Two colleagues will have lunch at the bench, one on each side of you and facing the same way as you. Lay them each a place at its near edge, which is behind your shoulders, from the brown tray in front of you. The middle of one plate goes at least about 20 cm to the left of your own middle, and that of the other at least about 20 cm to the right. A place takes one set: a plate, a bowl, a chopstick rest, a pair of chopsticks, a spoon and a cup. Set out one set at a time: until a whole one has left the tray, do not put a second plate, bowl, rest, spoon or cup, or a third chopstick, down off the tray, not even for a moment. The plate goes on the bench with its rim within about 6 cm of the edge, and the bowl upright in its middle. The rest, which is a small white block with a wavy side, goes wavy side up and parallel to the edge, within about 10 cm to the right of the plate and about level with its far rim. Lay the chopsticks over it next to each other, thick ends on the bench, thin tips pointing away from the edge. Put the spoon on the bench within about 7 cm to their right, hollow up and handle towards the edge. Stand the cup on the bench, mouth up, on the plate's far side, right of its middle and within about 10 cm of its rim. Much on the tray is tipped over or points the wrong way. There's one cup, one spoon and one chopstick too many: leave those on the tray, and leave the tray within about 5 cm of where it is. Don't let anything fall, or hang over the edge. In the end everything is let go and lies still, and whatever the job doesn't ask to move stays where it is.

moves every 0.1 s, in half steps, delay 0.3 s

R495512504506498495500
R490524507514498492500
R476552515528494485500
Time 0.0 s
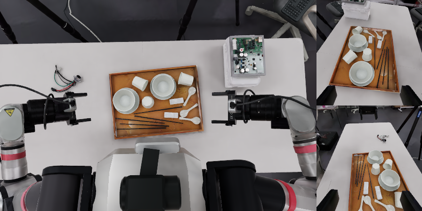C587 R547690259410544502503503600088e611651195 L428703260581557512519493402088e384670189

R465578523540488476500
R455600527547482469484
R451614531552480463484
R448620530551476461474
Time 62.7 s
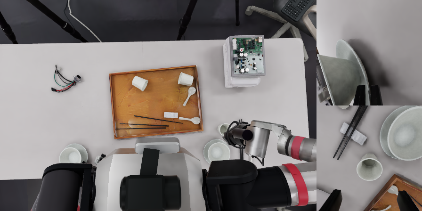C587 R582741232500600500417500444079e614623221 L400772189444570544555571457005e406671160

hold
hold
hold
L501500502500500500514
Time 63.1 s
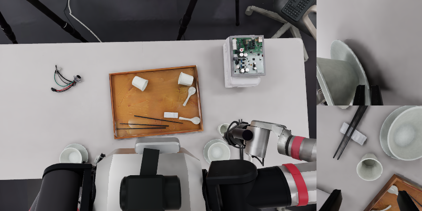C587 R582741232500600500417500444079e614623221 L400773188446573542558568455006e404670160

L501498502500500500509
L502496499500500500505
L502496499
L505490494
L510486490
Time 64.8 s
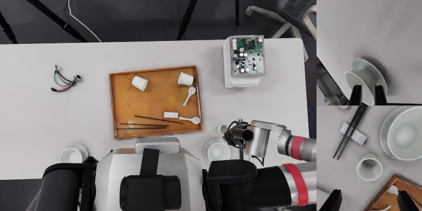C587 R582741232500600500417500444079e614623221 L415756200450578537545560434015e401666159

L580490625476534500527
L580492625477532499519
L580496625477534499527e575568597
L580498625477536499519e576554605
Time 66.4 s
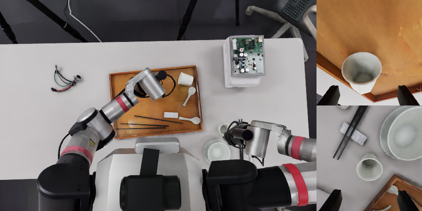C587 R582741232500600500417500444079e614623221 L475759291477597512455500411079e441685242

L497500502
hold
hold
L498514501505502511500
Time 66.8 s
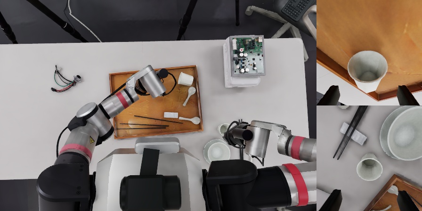C587 R582741232500600500417500444079e614623221 L475759293477597512454500411079e443682246

L498526504511502519500
L500534503508502514500
L492538506503500508500e529484513
L487536507e522482516
L487528509
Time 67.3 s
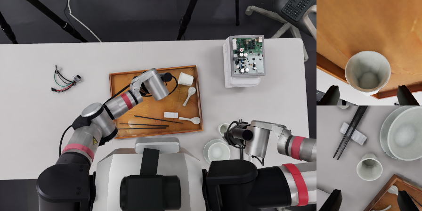C587 R582741232500600500417500444079e614623221 L474763293469594516453500412079e446682246

L494522502
L499514498
L502506499500502500465
L503502500500502500465e504492509
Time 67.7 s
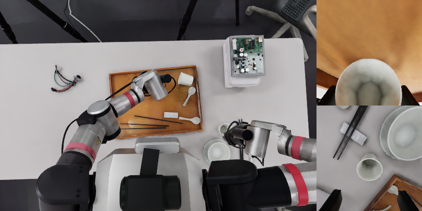C587 R582741232500600500417500444079e614623221 L472770295467593517454500411079e450680247

L504500499500502500478e504492509
L500500503501502502486
L499500498500500500486
L500500497500500500486
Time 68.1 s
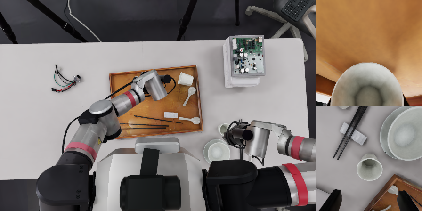C587 R582741232500600500417500444079e614623221 L472771295467593518453500412058e451679248

hold
hold
hold
hold
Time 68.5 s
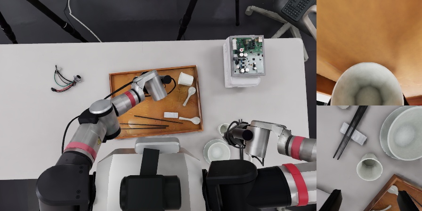C587 R582741232500600500417500444079e614623221 L472771295467593518453500412058e451679248

L500490500
L500480500
L498458501
L497440500500498500490
L485438489509482499490e443482527
L472444478517466500490e438486520
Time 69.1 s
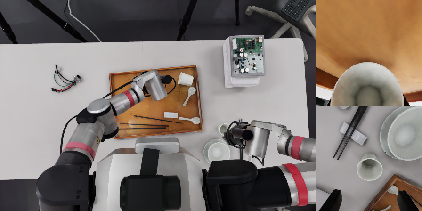C587 R582741232500600500417500444079e614623221 L472767295467593518453500412058e448678249

L441462459531446502490
L426480438543424498490
L411492421548416495490
L410492419554412493490
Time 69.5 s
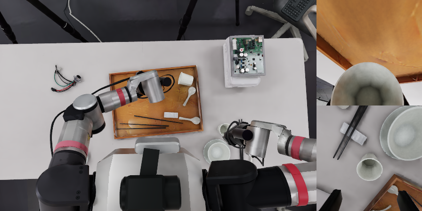C587 R582741232500600500417500444079e614623221 L467756291463591520472509404058e436677251

L405496416559412492490
L408498416561414493490e433520428
L406500415566416489490e462546345
L399498415575416491490e472548303
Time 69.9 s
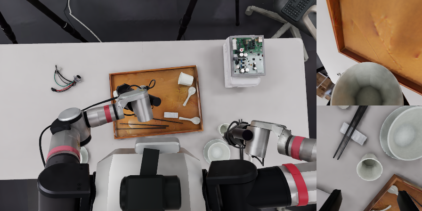C587 R582741232500600500417500444079e614623221 L448753276450583526535547419058e422685238

L382504391583402485490e473526298
L387508391580412484490e476496330
L401508407578426485490
L402510413580432484490
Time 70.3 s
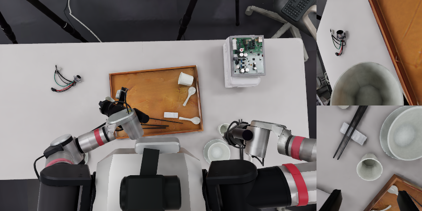C587 R582741232500600500417500444079e614623221 L430752260439572533572568484058e413691213

L405512416580438484490e503464382
L406514417580442484490e514464393
L427522429561456486490
L444528449546470492490
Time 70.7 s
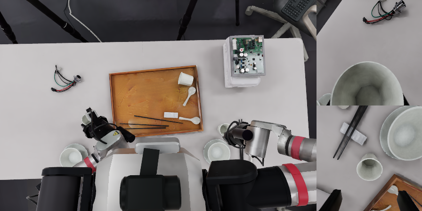C587 R582741232500600500417500444079e614623221 L409754242428559537566541563058e409688185

L470536472526484496490
L489544488509496499490
L498538501
L501530502
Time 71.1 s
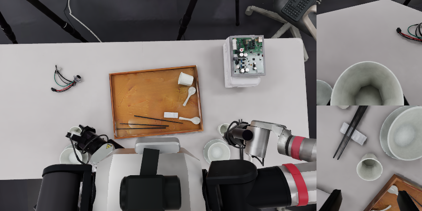C587 R582741232500600500417500444079e614623221 L395759230422549538545503589058e411683172

L502520503
L502512503
L502506503
L502502503
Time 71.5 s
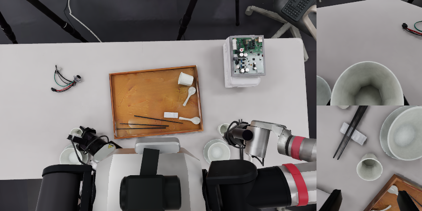C587 R582741232500600500417500444079e614623221 L393766228421548538544500590058e414686174

L502500503
L504500502
L504500502
L502500503
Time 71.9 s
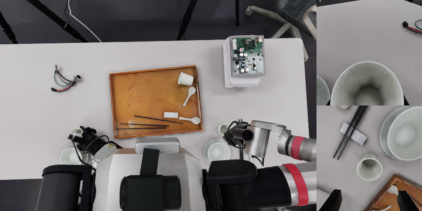C587 R582741232500600500417500444079e614623221 L393768229421548538544500590058e415686175

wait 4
L500500500500500500516
L500500500500500500516
L500500500500498500512
hold
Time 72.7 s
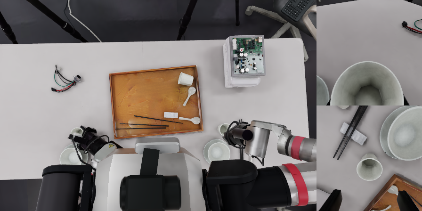C587 R582741232500600500417500444079e614623221 L394768229422549539544500590060e415686175

hold
hold
hold
L500488500
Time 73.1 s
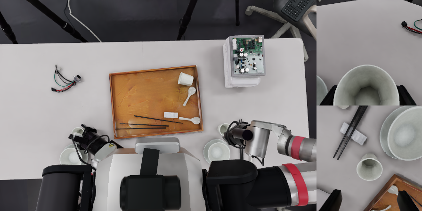C587 R582741232500600500417500444079e614623221 L394768229421549538544500590073e415686175

L500478500
L500456500498502501500
L502436499496502501500
L530442503482510498500
L553454509466520497500
L593472519448536493500
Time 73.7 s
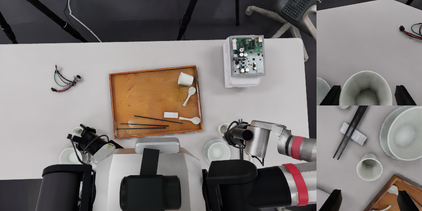C587 R582741232500600500417500444079e614623221 L395761229421549538544501590073e413684172

L616484525435548492500e526516506
L634490532433558489493e541526515
L641494529432564488493
L644496532438570486478
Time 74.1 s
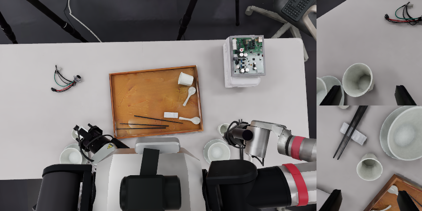C587 R582741232500600500417500444079e614623221 L408752232430562535562528573073e411683171

L643498535444574484482e549536554
L642502533450578482482e553532556
L641506531454580481489
L639510533462584481494
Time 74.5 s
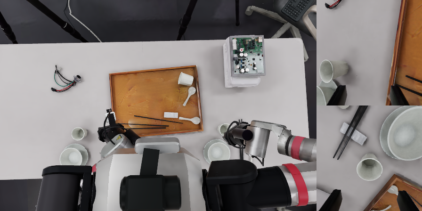C587 R582741232500600500417500444079e614623221 L438752237453584527588546513054e419690180

L641512534466586477500
L639516533472588475500
L641520534479590471500
L637524532486588471500e520492614
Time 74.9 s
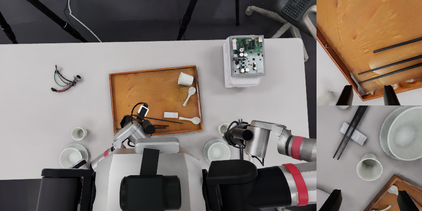C587 R582741232500600500417500444079e614623221 L471754244484598515575522438040e429695198

L632524533492586469500e524482618
L600522529497572475500
L580520522500552480500
L547512510502530489500
